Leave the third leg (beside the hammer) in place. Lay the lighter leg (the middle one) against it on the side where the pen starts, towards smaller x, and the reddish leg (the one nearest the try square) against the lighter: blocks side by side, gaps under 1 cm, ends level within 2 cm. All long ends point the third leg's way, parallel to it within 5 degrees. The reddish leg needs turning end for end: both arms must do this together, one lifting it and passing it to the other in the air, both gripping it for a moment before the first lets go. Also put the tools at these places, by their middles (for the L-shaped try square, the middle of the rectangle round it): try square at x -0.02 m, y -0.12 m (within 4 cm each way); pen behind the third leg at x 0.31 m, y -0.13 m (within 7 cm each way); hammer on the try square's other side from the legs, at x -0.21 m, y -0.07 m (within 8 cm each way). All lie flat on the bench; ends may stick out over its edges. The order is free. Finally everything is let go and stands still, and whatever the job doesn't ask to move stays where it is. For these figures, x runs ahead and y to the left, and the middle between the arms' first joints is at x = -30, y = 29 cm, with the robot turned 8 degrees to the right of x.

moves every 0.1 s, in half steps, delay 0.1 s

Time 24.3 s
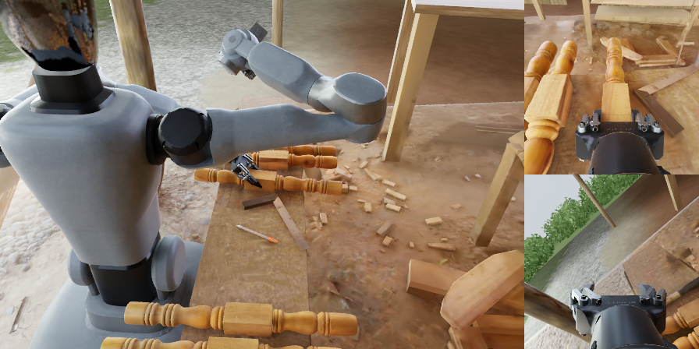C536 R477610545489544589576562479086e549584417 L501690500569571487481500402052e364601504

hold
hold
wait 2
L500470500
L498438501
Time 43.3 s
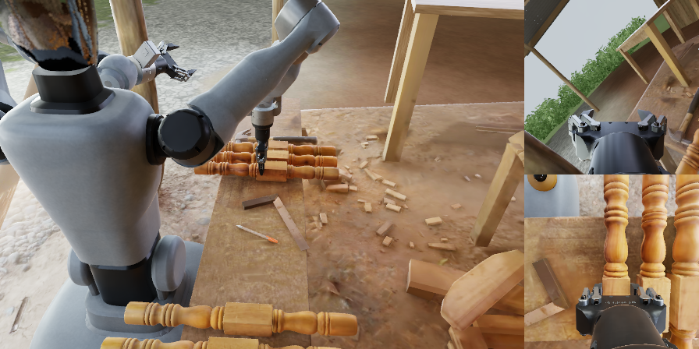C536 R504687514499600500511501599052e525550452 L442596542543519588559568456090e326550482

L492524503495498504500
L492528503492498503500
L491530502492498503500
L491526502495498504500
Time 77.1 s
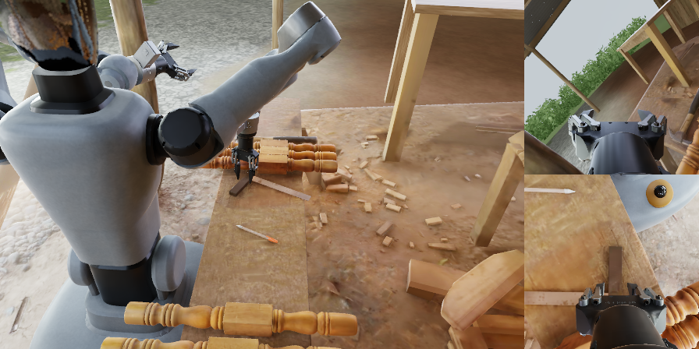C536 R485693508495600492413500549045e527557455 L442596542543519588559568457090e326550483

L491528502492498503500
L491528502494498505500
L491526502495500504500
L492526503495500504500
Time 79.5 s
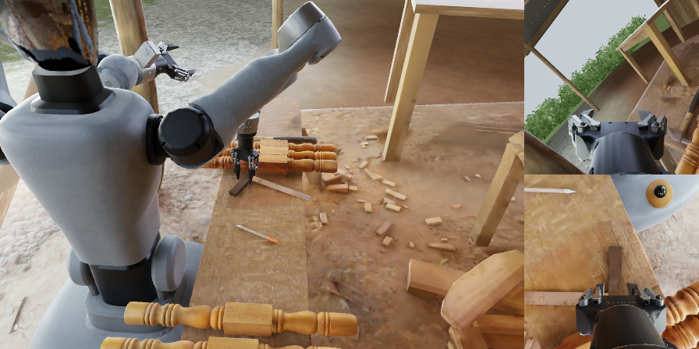C536 R485693508495600492413500549045e527557455 L442596542543519588559568457090e326550482

L491528502492500503500
L490528503492498503500
L491528502494498505500
L491526502495498504500
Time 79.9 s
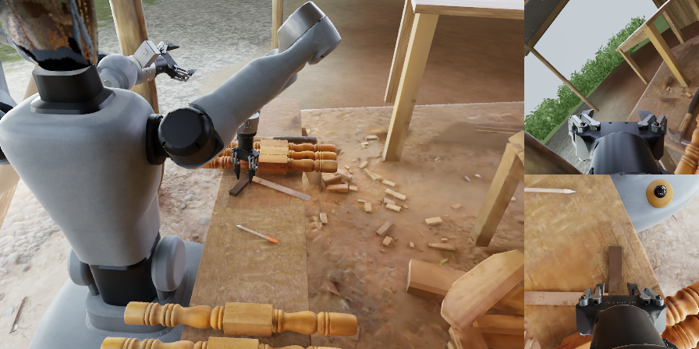C536 R485693508495600492413500549045e527557455 L442596542543519588559568456090e325550482

L491526502495498504500
L491528502494498505500
L491530502494498505500
L493528501494498505500
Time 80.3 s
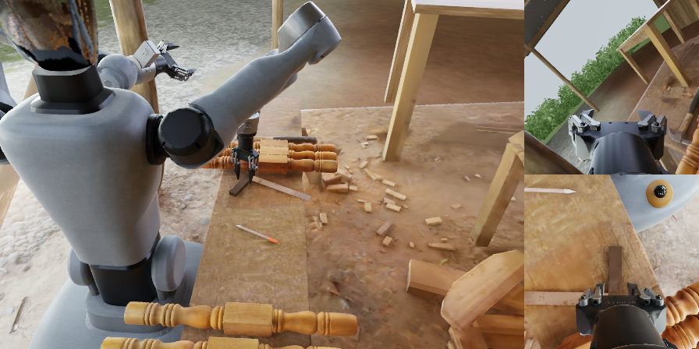C536 R485693508495600492413500549045e527557455 L442596542543519588559568456090e325550482

L493528501494498502500
L491526502494498502500
L491528502494498505500
L493528501494498505500
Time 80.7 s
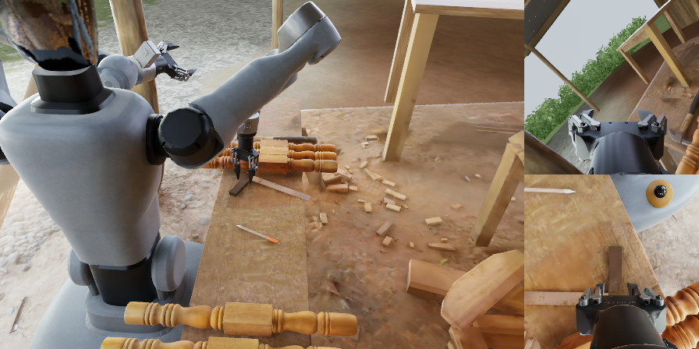C536 R485693508495600492413500549045e527557455 L441596542543519588560568457090e326550483

L494526502494500505500
L492526503495500504500
L490524503495498504500
L490528503492496503500
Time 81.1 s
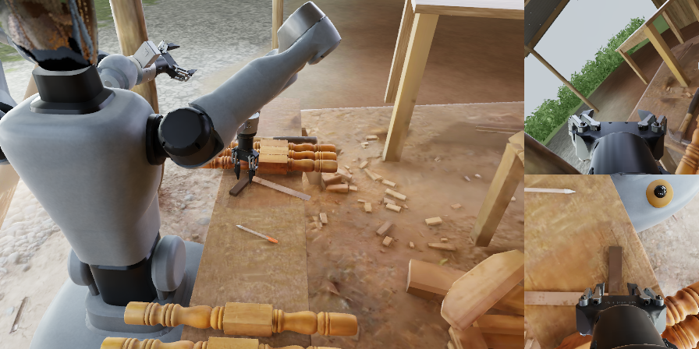C536 R485693508495600492413500549045e527557455 L442596542543519588559568456090e326550482

L491528502492498503500
L492526503495498504500
L490526503495498504500
L491528502495498504500
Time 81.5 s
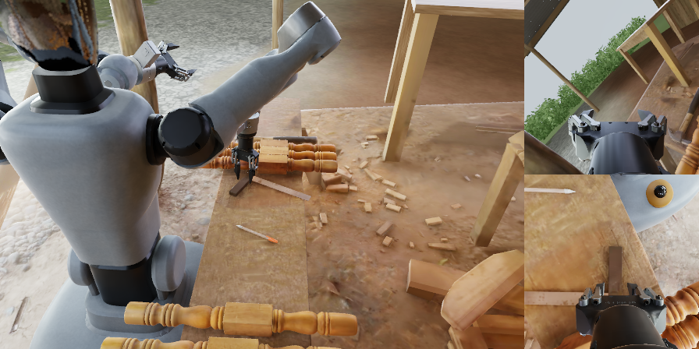C536 R485693508495600492413500549045e527557455 L442596542543519588559568457090e326550482

L491528502492498503500
L491530502492498503500
L491528502494498505500
L491526502495498504500
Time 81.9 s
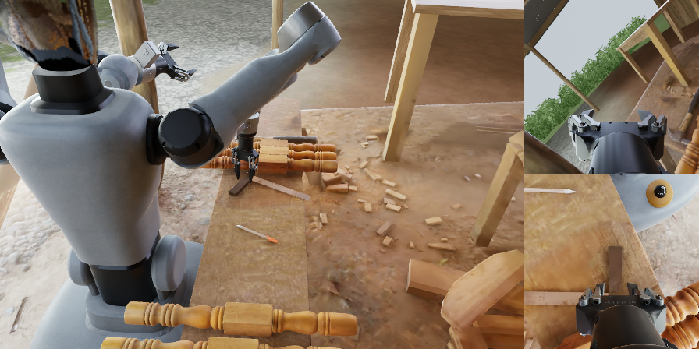C536 R485693508495600492413500549045e527557455 L442596542543519588559568456090e326550483

L492526503495498504500
L494528502492500503500
L491528502492500503500
L490526503495498504500
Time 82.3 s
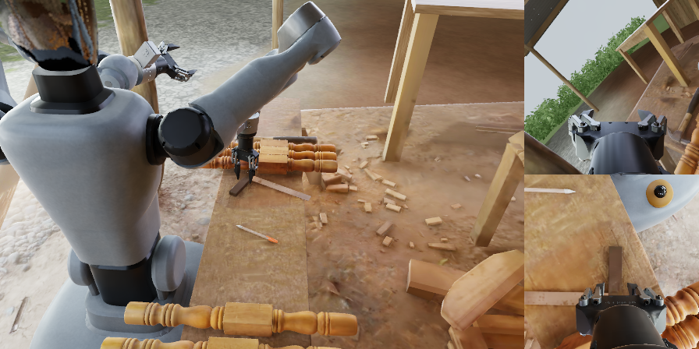C536 R485693508495600492413500549045e527557455 L442596542543519588559568456090e326550483

L491526502495498504500
L491528502494498505500
L491528502494498505500
L491528502492498503500
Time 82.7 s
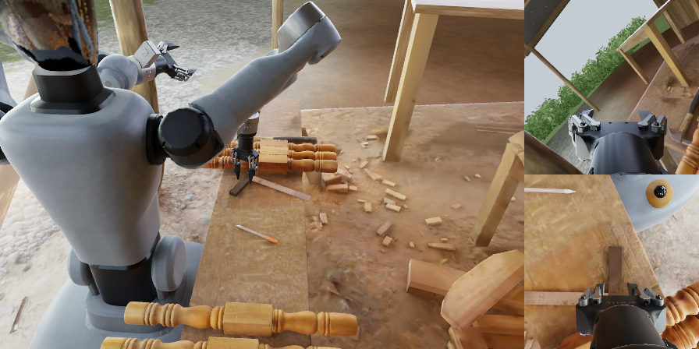C536 R485693508495600492413500549045e527557455 L442596542543519588559568457090e326550482

L493528501492498503500
L494526502495498504500
L492526503495498504500
L491528502494498505500
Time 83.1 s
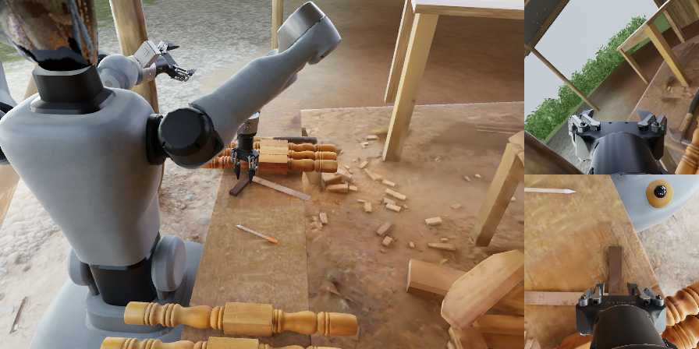C536 R485693508495600492413500549045e527557455 L442596542543519588559568457090e326550483

L490528503492498503500
L492528503494498502500
L492526503495498504500
L491528502494498505500
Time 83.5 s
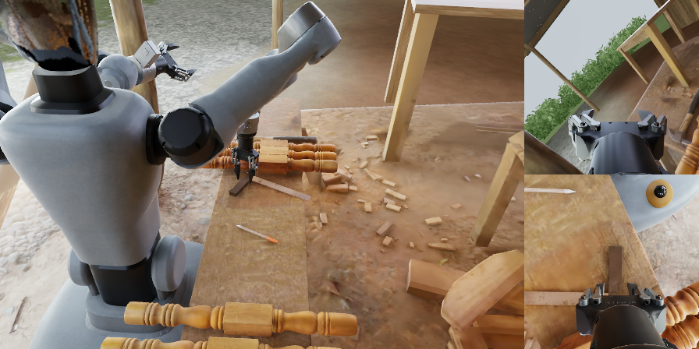C536 R485693508495600492413500549045e527557455 L442596542543519588560568457090e326550483

L490528503494498505500
L490526503495498504500
L492526503495500504500
L491528502492498503500
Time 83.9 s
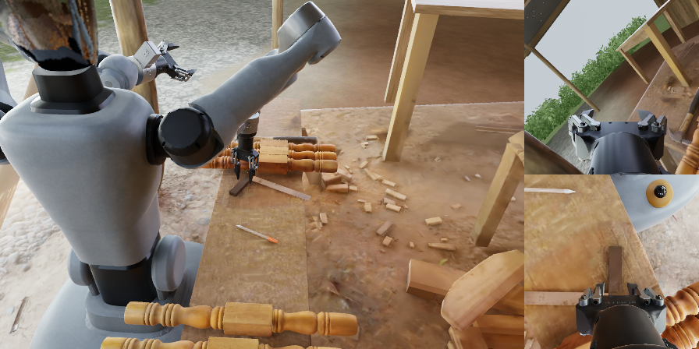C536 R485693508495600492413500549045e527557455 L442596542543518588559568457090e326550483

L490528503492498503500
L491524502495498504500
L491526502495498504500
L491528502492498503500
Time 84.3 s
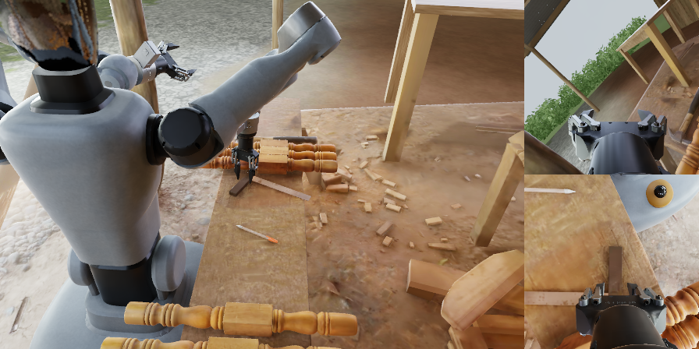C536 R485693508495600492413500549045e527557455 L442596542543519588559568457090e326550483

L491528502492498503500
L491526502494498505500
L492526503495498504500
L492526503495500504500
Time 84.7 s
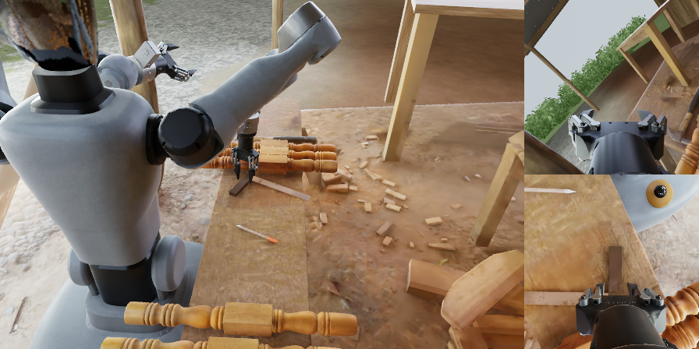C536 R485693508495600492413500549045e527557455 L442596542543519588559568457090e326550482

L491528502492500503500
L490528503492498503500
L491526502495498504500
L491526502495498504500
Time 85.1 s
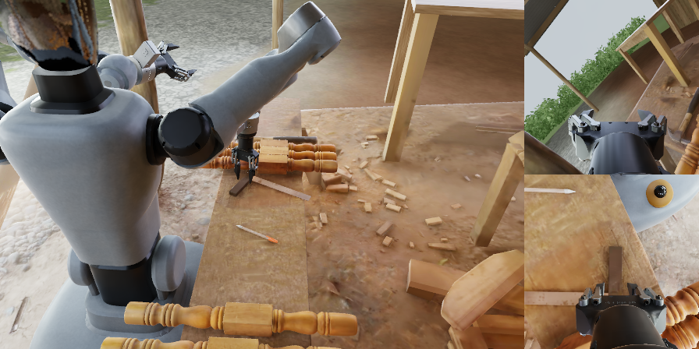C536 R485693508495600492413500549045e527557455 L442596542543519588559568456090e325550482

L493528501494498505500
L493528501492498503500
L491526502494498502500
L491526502495498504500
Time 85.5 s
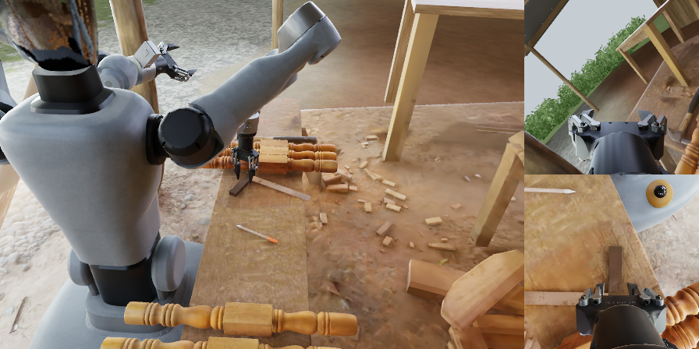C536 R485693508495600492413500549045e527557455 L442596542543519588559568456090e326550482

L491528502494498505500
L491528502494498505500
L491528502494498505500
L493528501495498504500
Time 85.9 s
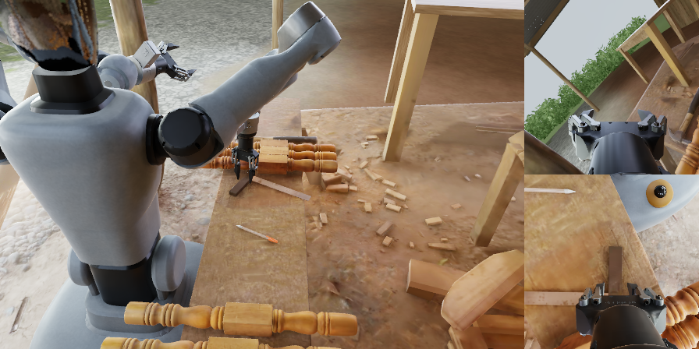C536 R485693508495600492413500549045e527557455 L442596542543519588559568457090e326550483

L492526503495498504500
L494528502492500503500
L491530502492500503500
L490526503495498504500
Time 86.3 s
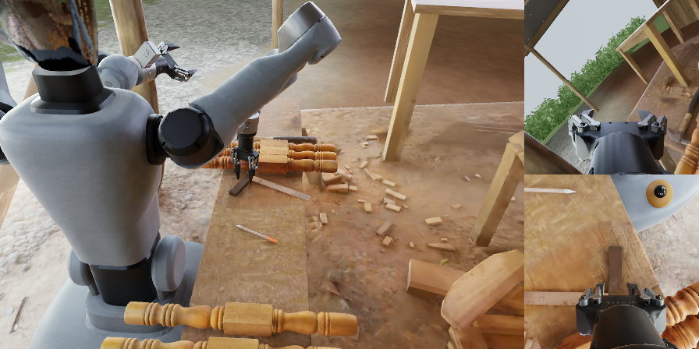C536 R485693508495600492413500549045e527557455 L442596542543519588559568456090e326550483

L490528503494498505500
L491528502494498505500
L491528502492498503500
L491528502494498502500
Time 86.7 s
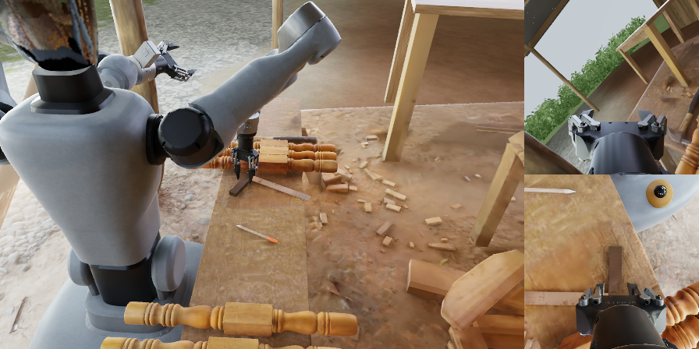C536 R485693508495600492413500549045e527557455 L442596542543519588559568456090e326550482

L491526502495498504500
L491528502494498505500
L491528502494498505500
L493528501494498505500
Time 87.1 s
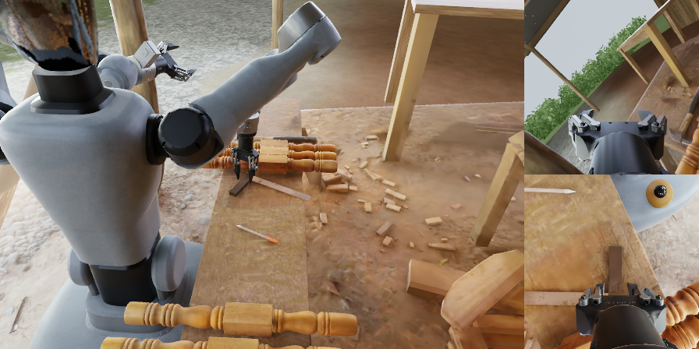C536 R485693508495600492413500549045e527557455 L441596542543519588559568457090e326550483

L493528501494498505500
L491526502495498504500
L492524503494498502500
L492526503492500503500
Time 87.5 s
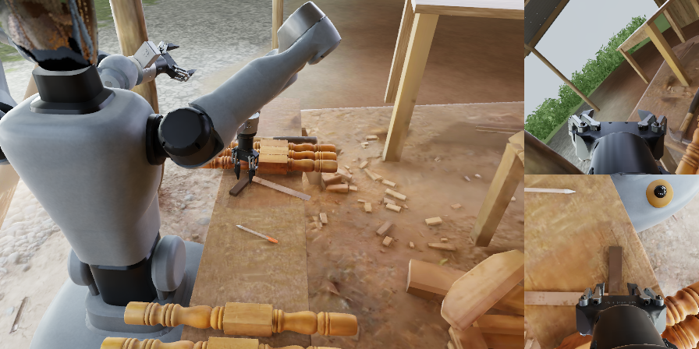C536 R485693508495600492413500549045e527557455 L442596542543519588559568457090e326550483

L491528502492500503500
L490524503495498504500
L491526502495498504500
L491528502495498504500
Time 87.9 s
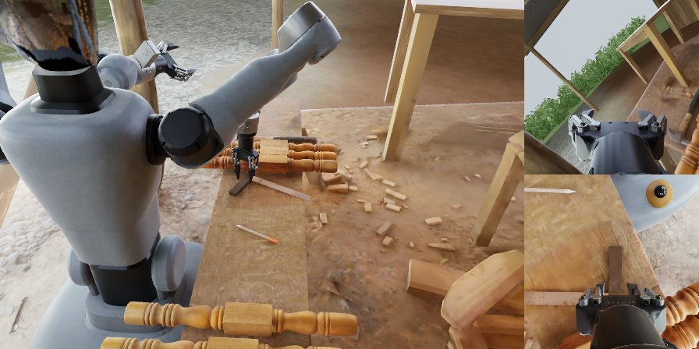C536 R485693508495600492413500549045e527557455 L442596542543519588559568456090e325550482

L491528502494498505500
L493530501494498505500
L493528501494498505500
L491526502494498502500
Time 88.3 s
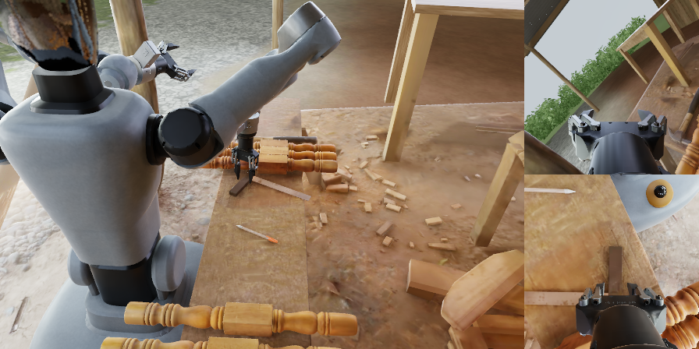C536 R485693508495600492413500549045e527557455 L442596542543519588559568456090e326550482

L491526502494498502500
L491526502495498504500
L493528501494498505500
L493528501494500505500
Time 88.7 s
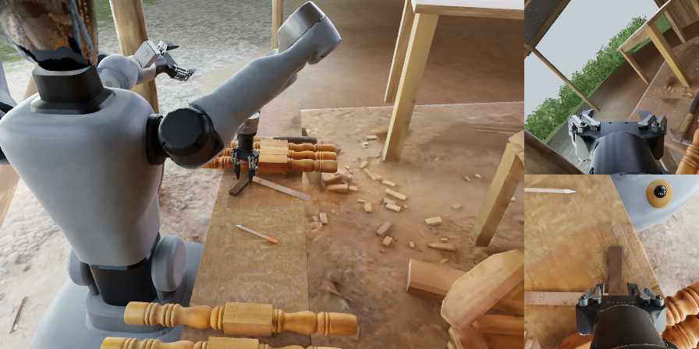C536 R485693508495600492413500549045e527557455 L441596542543519588560568457090e326550483

L493528501494500505500
L490526503495498504500
L491528502492498503500
L491528502492498503500
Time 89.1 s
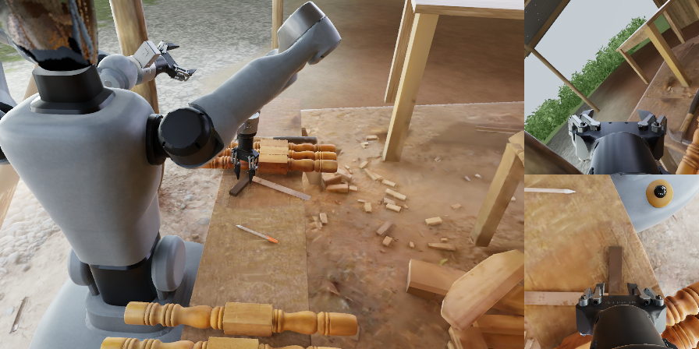C536 R485693508495600492413500549045e527557455 L442596542543519588559568456090e326550482

L491528502495498504500
L491526502495498504500
L493530501492498503500
L493530501492498503500
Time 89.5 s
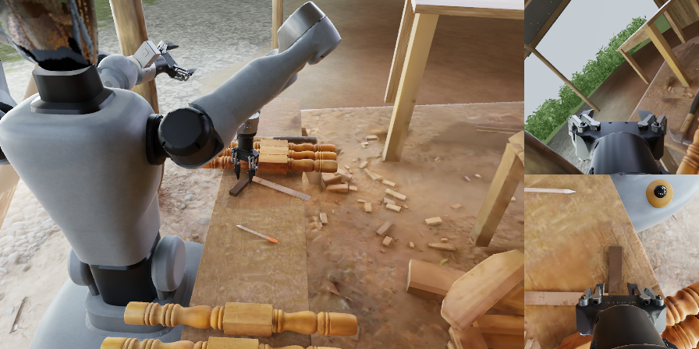C536 R485693508495600492413500549045e527557455 L441596543543519588559568457090e326550482

L493526501494500505500
L491526502494498505500
L490526503495498504500
L494526502495498504500
